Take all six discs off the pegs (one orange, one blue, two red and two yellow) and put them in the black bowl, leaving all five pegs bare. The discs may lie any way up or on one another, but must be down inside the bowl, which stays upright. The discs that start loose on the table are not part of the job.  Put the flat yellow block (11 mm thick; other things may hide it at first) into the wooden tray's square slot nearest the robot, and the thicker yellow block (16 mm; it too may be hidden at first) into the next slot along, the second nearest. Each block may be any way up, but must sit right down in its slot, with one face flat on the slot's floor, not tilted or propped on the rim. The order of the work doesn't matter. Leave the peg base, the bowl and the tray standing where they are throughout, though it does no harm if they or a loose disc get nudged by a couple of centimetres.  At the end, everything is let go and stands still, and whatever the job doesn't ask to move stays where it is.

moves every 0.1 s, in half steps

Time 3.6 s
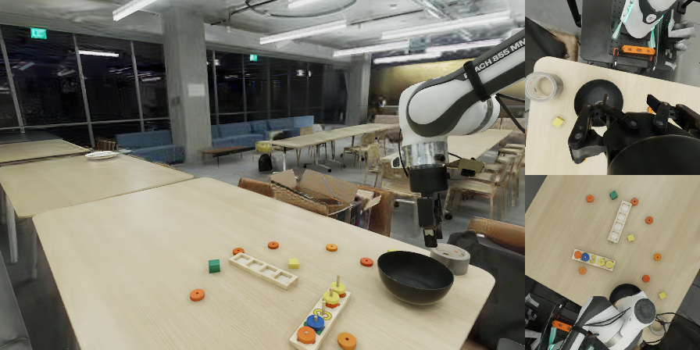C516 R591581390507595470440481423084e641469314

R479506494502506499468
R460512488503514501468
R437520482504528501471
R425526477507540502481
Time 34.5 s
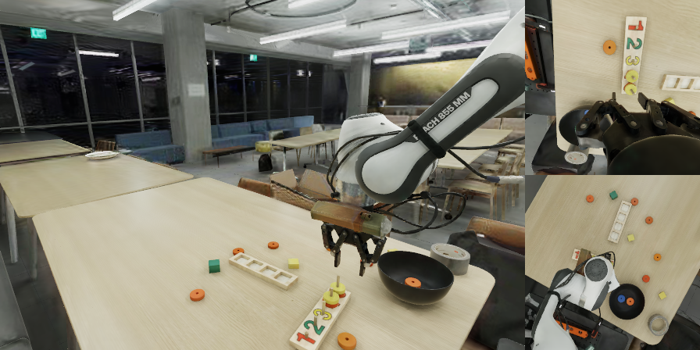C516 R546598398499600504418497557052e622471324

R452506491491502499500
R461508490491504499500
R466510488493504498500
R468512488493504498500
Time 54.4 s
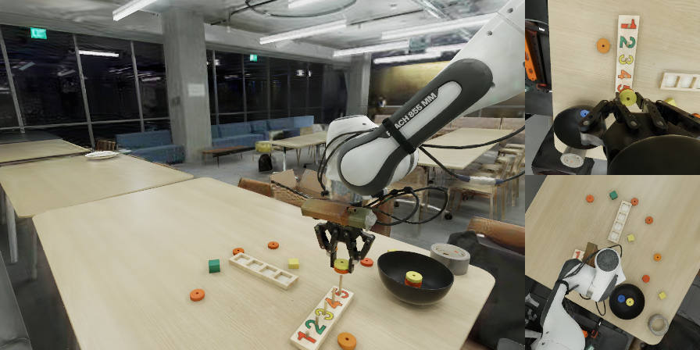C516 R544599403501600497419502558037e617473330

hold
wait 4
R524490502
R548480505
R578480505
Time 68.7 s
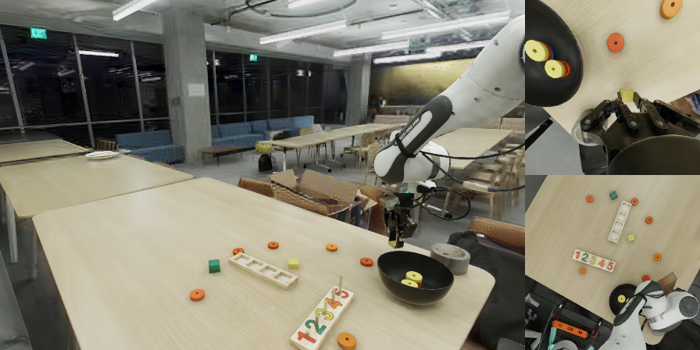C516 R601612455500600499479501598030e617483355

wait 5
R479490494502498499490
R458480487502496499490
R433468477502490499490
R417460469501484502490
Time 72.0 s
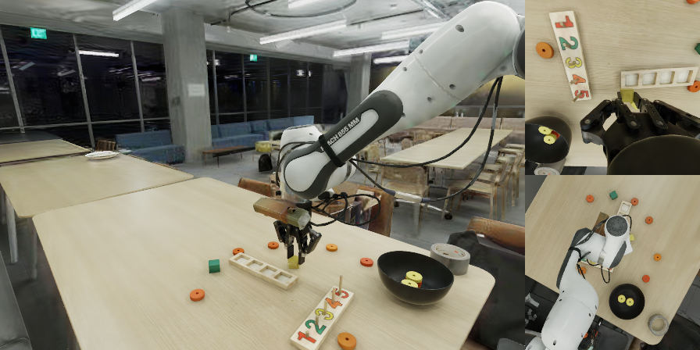C516 R518605423499600502426498567030e597486346

R463528504495490498490
R467528503497492497490
R471528502497492497490
R471528502495492498490
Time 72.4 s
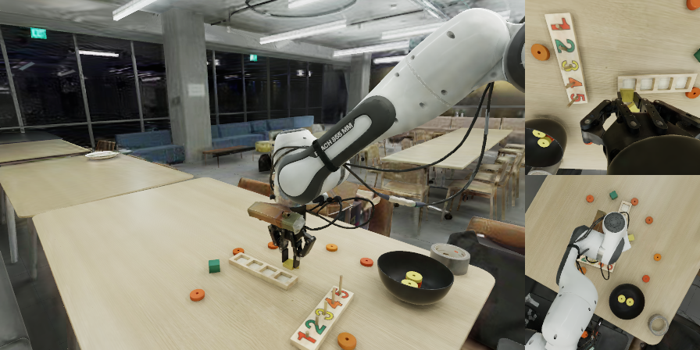C516 R515607422499600502424498565030e595488347

R472528503495494498490
R473526503495494498490
R473528503495494498490
R478524503495496498490
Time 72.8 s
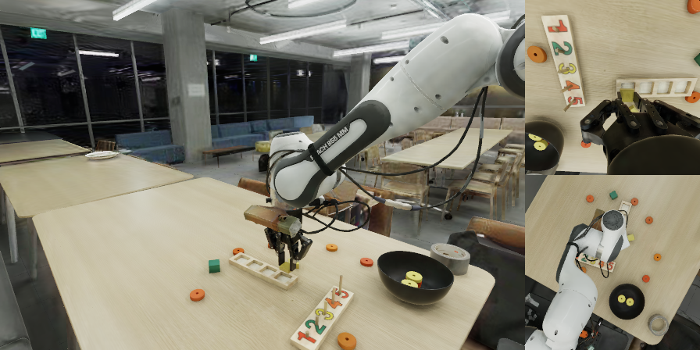C516 R513609422499600502423499564030e593489348

R482520504
R485518505
R487516505
R489514504
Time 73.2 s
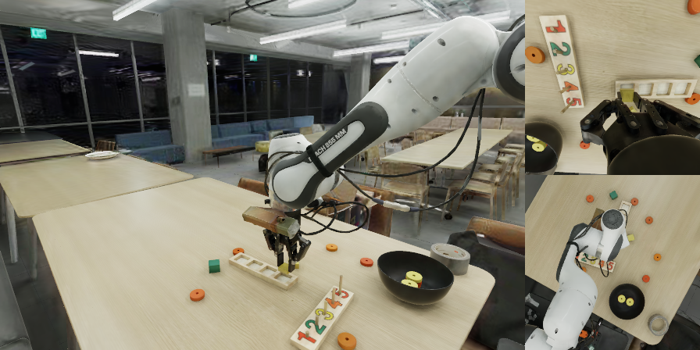C516 R512610422500600501423499564030e592490349

R489514504
R489514504
R491510503
R494506502
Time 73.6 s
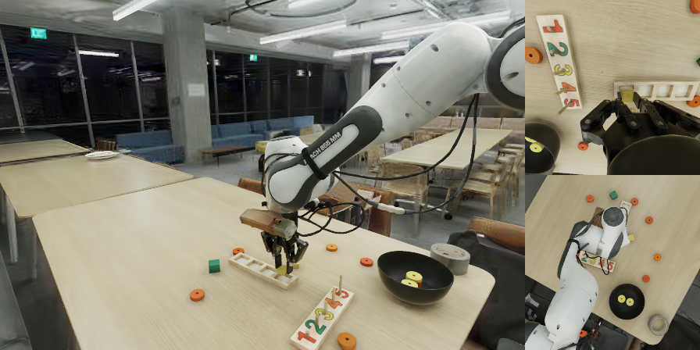C516 R511611422501600500423500564030e591491350

hold
hold
R501496497
R503496497
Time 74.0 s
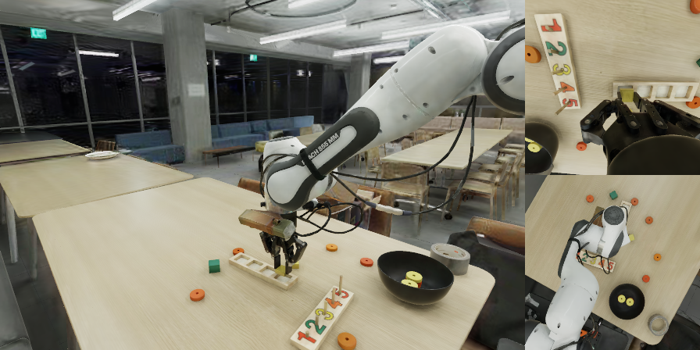C516 R510612422501600500422501563030e590492350

R503498497
R503498497
R503498497
R503498497
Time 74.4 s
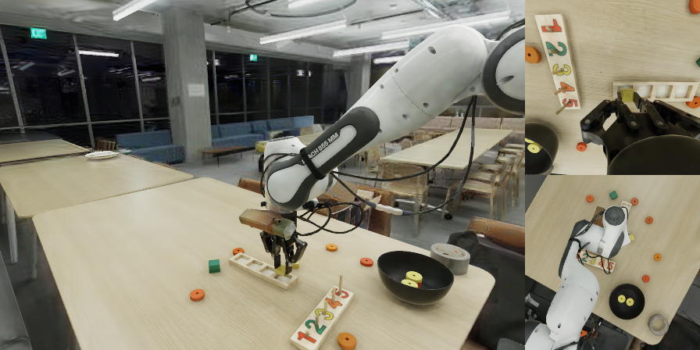C516 R511612422501600499422501563030e591492350

R503498497
R503498497
R502504499503500501490
R500510500
R498512501
R497514503
R495518504503498503490
R496518506
R494520506
R494520506
R492522507
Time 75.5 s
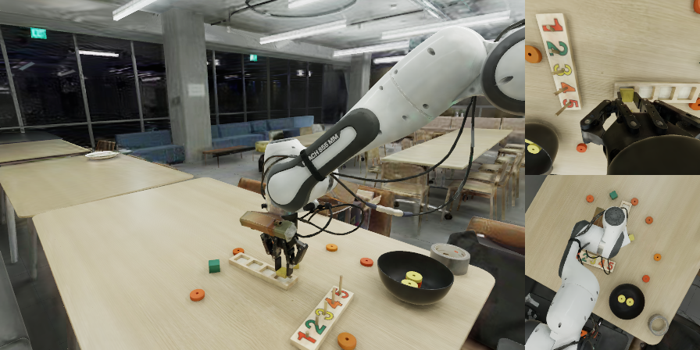C516 R511613422501600499422501563030e590492350

R494522506
R496522506503500503490
R496518506
R496516506
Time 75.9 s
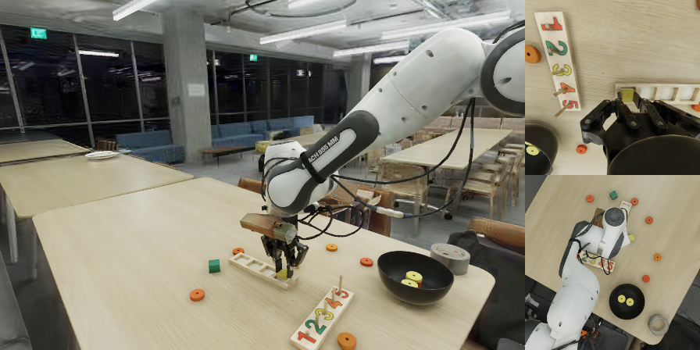C516 R511614422501600499422502563030e590493351

R494514506
R494512506
R492512507
R492512507
R494512506
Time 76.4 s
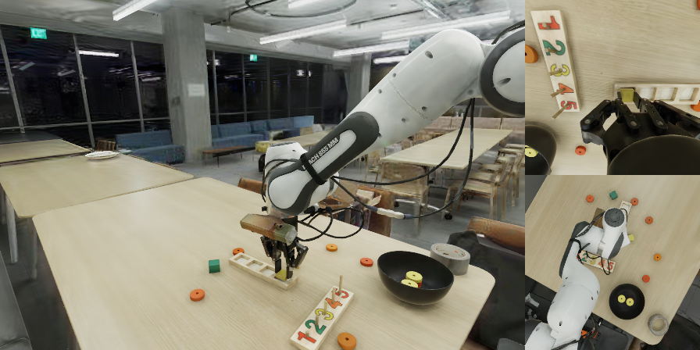C516 R511615422500600500422500563030e590493351

R497510503
R499504503
hold
hold
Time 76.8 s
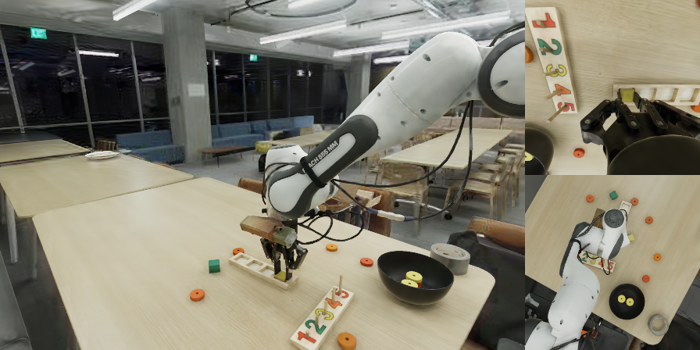C516 R511616422500600500422500563030e590493351

hold
R500498500499500498514
R500496500499500498509
R500496500499500498509
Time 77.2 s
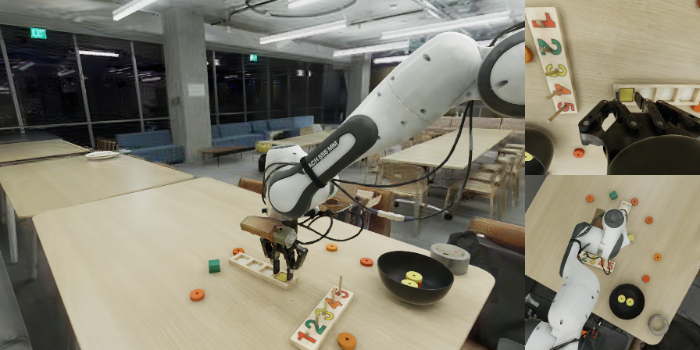C516 R511616422499600500422499563038e590493351

hold
R500496500
R500494500
R506482513499494498500
R513470525499488498500
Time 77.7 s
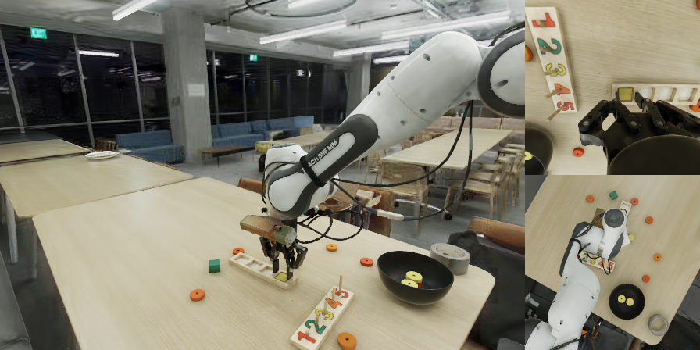C516 R510615423499600500421499561038e590493351

R520466533499474498510
R526464540499462498510
R528468539499454498507
R528472537499450498500
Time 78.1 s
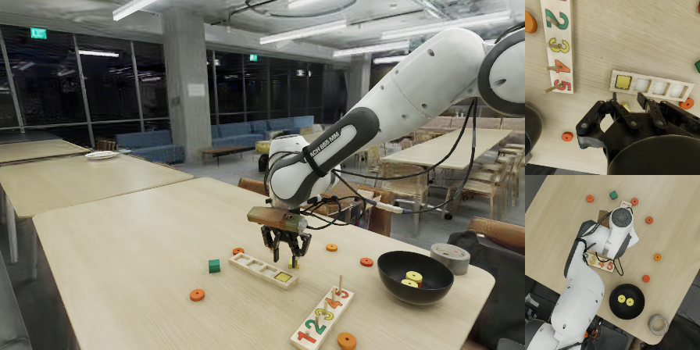C516 R513611429499600501411499546049e592493353

R526478533499448498500
R526484533499448496500
R524488532499448496500
R522492533499452496500
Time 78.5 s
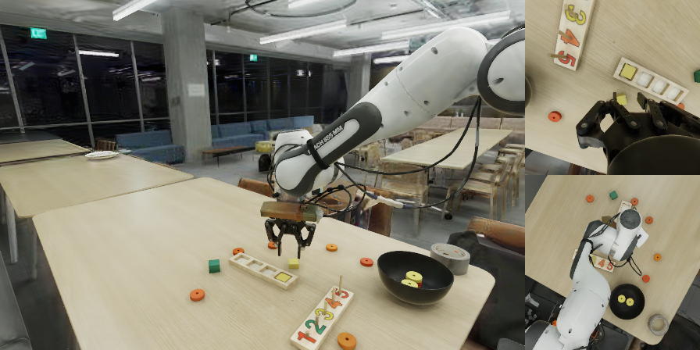C516 R515609434498600500403498525048e594493354

R518498528499462496500
R514506523501472496500
R512512521501480496500
R509516520501484496500
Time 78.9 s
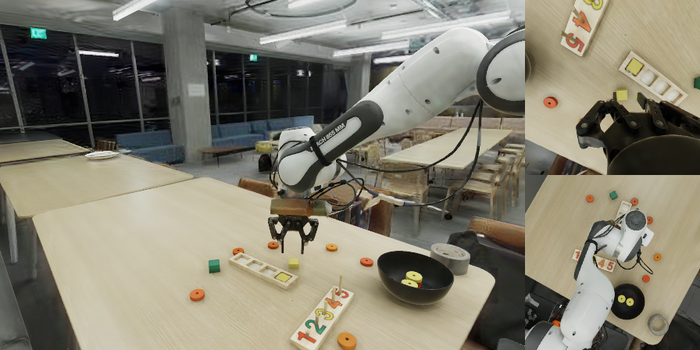C516 R518608437498600500400499510048e595493356

R509516520501486496500
R508516523501488497500
R507514521501490497500
R505512515501492497500
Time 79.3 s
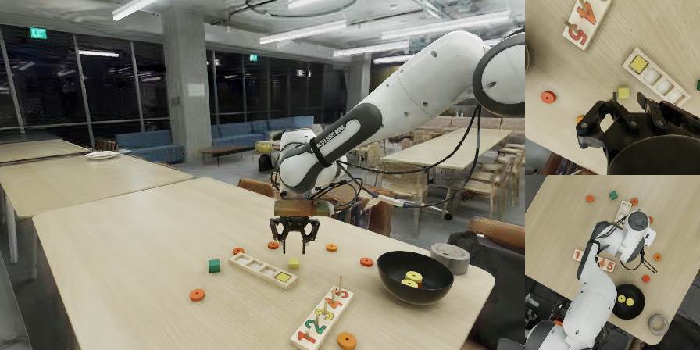C516 R519609439499600500400499504048e595494357

R502510512501494497500
R499508509
R499508509
R501508508
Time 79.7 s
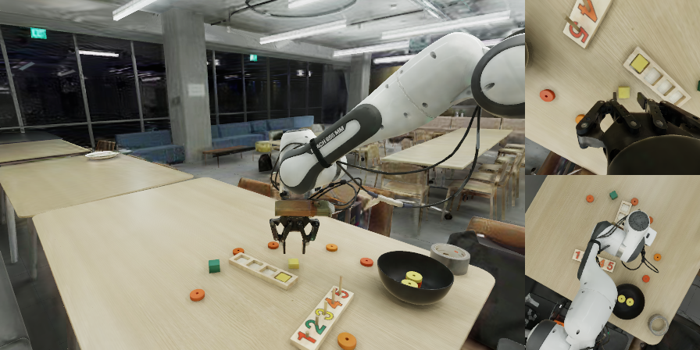C516 R519609439499600500400499502048e595494358

R501508508
R502506506
hold
hold
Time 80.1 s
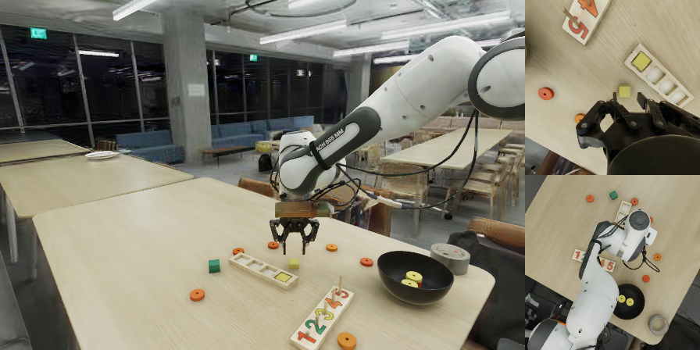C516 R519610440500600500400500501048e595495359

hold
R501496497
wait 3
R500512500
R499526503
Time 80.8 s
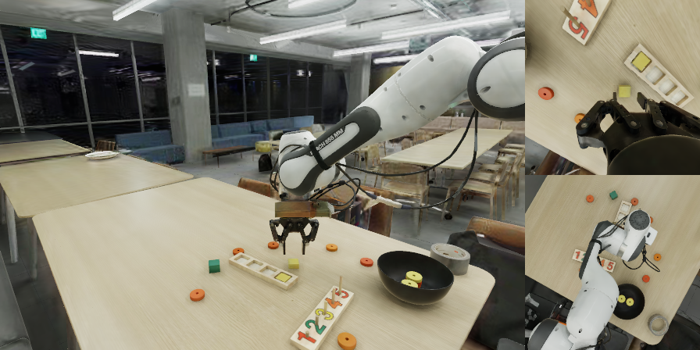C516 R519611440500600500400500501048e595496359

R499532503
R497532503
R496532506
R494532508
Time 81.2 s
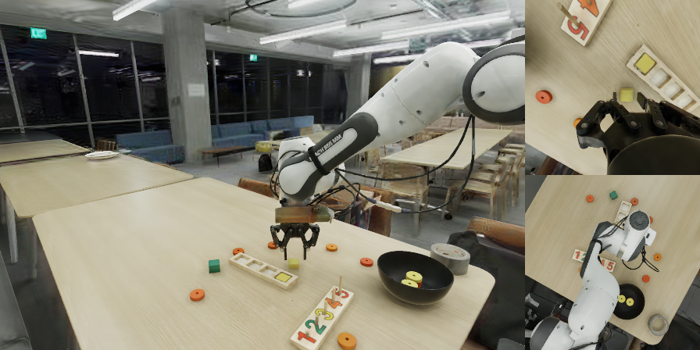C516 R520615439501600498400501501048e594497360

R493528511
R491524511
R491516511
R491510511
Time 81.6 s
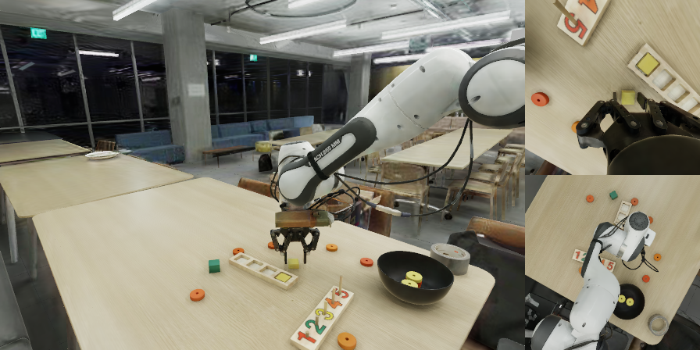C516 R520617439502600498400502501048e593498361

R492506513505500502500
R492506513505500502500
R493506511
R496506506
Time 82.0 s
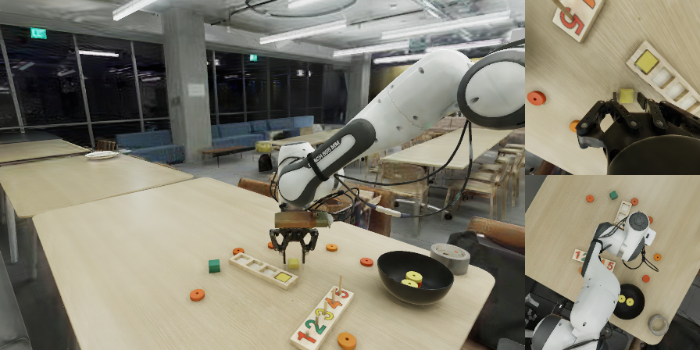C516 R519618440500600499400500501048e593499361

R499504503
hold
R500500500500500500468
R500498500500500500468
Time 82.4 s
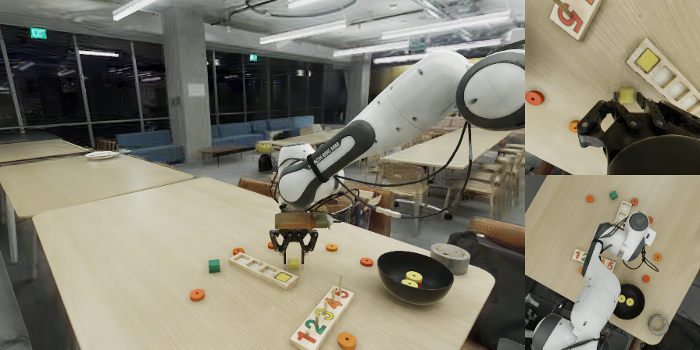C516 R519618441500600500400500501040e593499361

R499498498500500500472
R499500498500500500481
R499490496500500500487
R499480498500500500487
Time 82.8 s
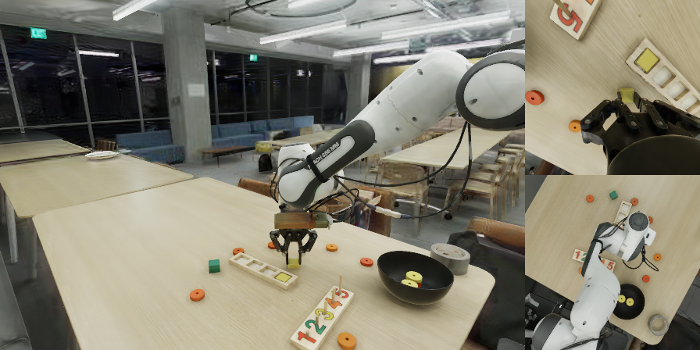C516 R519618441500600500400500501030e593499361

R501460497500500500487
R503442497
R506448494
R511460488
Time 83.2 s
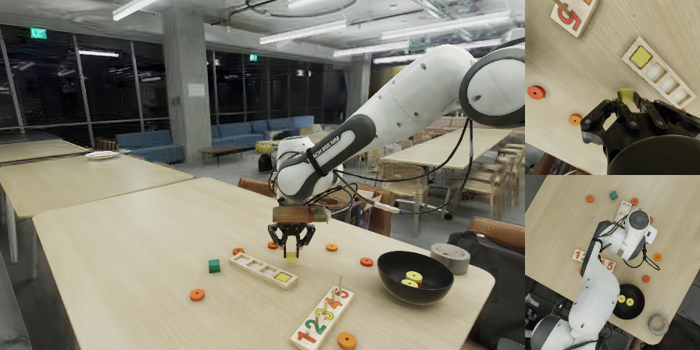C516 R517613442499600502400499501030e593498360

R514476485
R516486484495500498490
R516490484494500496490
R515490482494500496490
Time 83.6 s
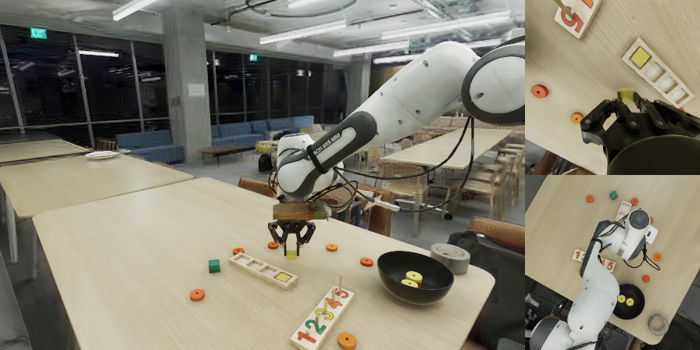C516 R518612442499600502400499501030e594497360

R512490485
R507490489
R504492492
R502498495
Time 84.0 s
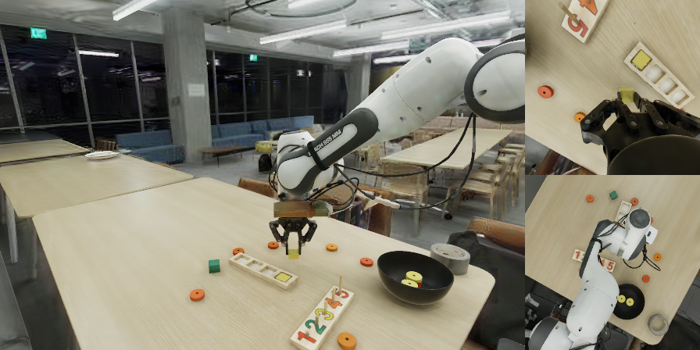C516 R519610441501600500400501501030e594496359

R501502496
R501504496
R501504496
hold
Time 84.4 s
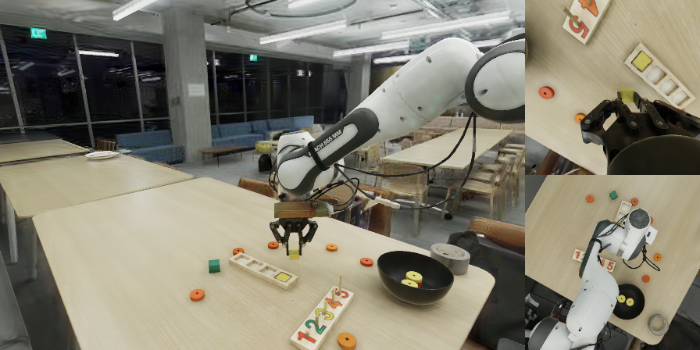C516 R519611440501600500400501501030e594496359

hold
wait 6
R484496495501508502490
R471492489501514502490
R461488484501530502490
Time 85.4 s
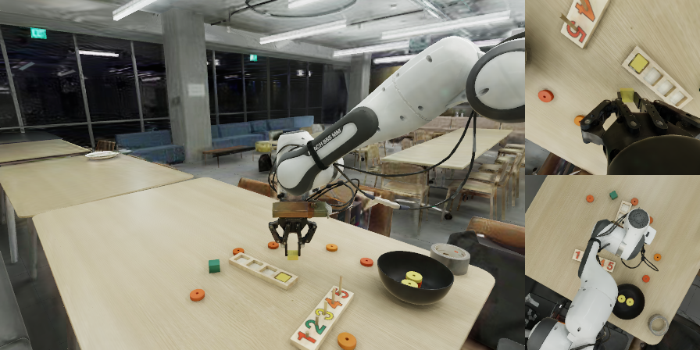C516 R517610439500600499400500504030e594496358

R456486481502542499490
R454488484502550499490
R454488484502554499490
R455492486499554498490
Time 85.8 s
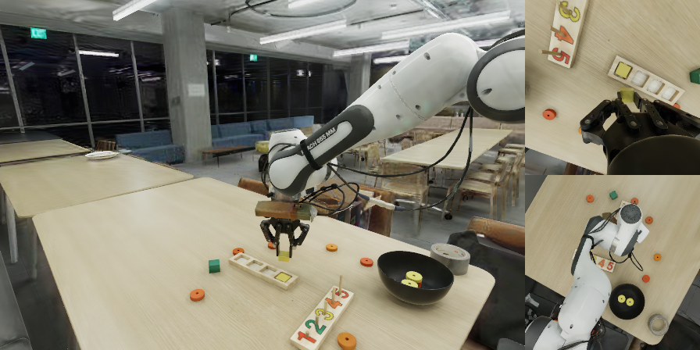C516 R511608435499600500404499527030e591496356

R456494488499556498490
R458498487499554496490
R461504490499550496490
R466508493499540496490
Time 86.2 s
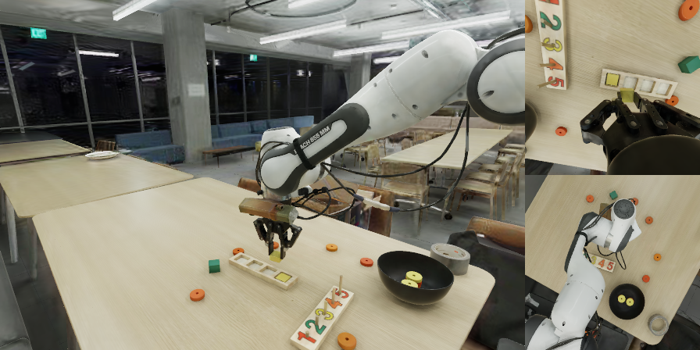C516 R506607432498600501413498549030e589496353

R472514497497530497490
R475518500497522497490
R477520501496518495490
R475520502498516494490
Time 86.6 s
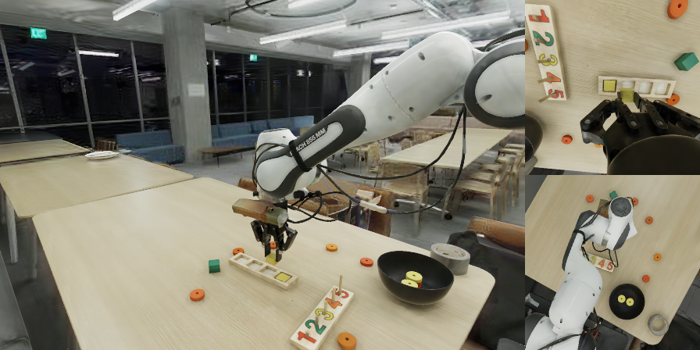C516 R504608430498600501419498558030e587497353

R475520500498514494490
R475520502499512496490
R480516505497508497490
R486514507497506497490
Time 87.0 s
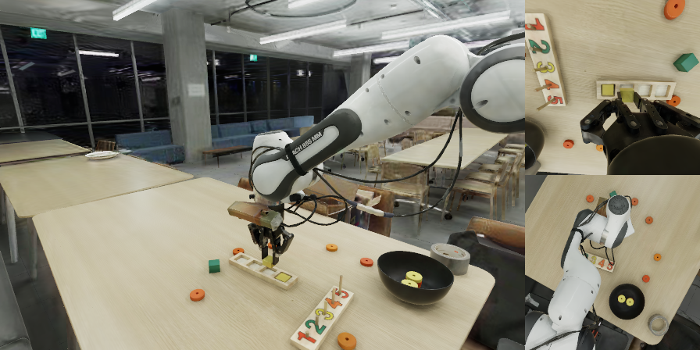C516 R502609429498600501421498561030e586498353

R488512508499506496490
R490510508499506496490
R490510508499504496490
R490510508499504496490
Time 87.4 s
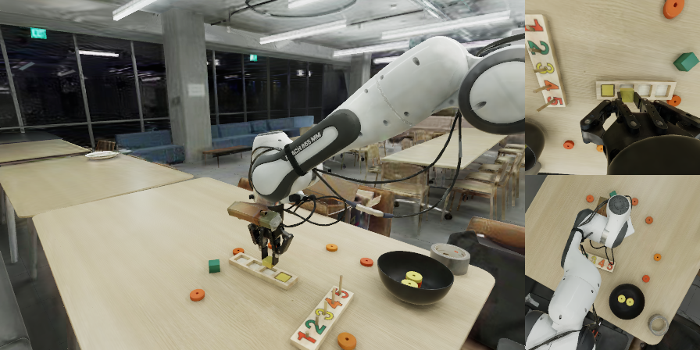C516 R502609429499600501421498562030e586498353

R490508508
R490504508
R494500506
R498498505
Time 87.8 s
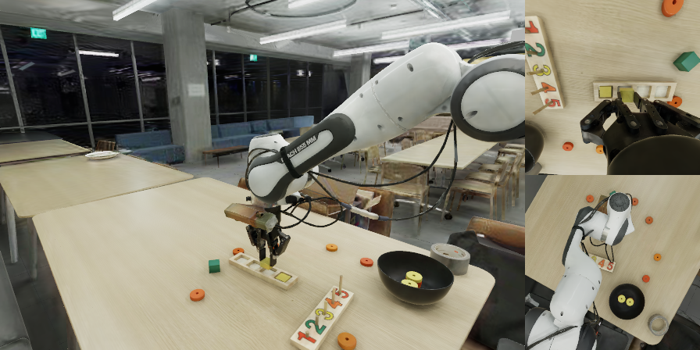C516 R500611430500600500422500563030e584500354

R501496502
R504496501
R504498499
R504500499
R504500499
R504500499
R504500499
R504500499
R504500499
R504506499
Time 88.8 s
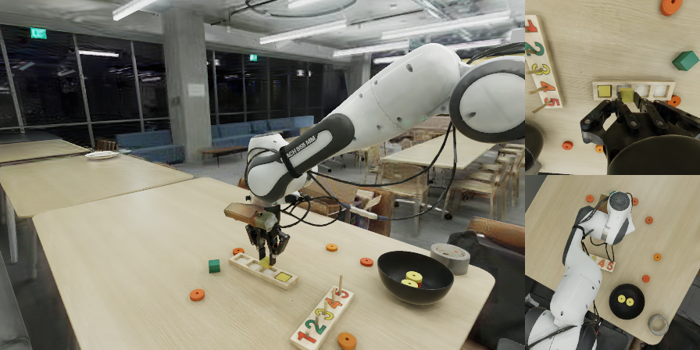C516 R500611431500600500422500563030e584501354

R504514499
R502518499
R498520501
R497518503
R497516503
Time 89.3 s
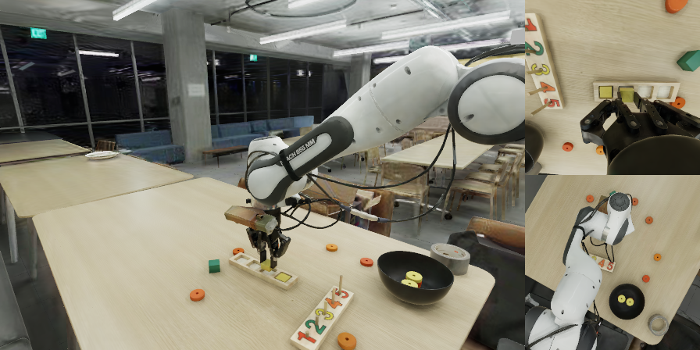C516 R501613430501600500422501563030e583501354

R495516504
R494514506
R494514506
R492514507
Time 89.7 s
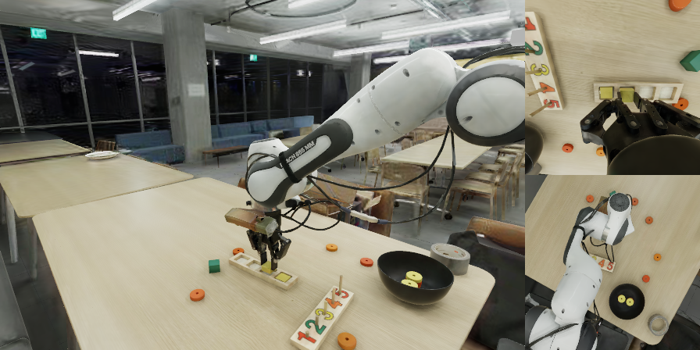C516 R501614430502600499422502563030e583502355

R494516506
R495516504
R496514506
R494510506
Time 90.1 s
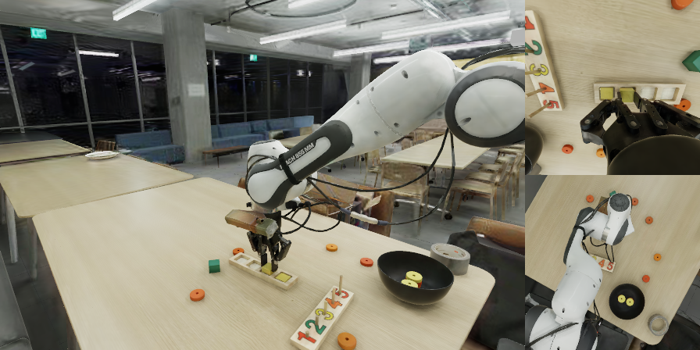C516 R502615430502600499422502563030e583502355

R494510506
R494510506
R494510506
R495508504
R496504501
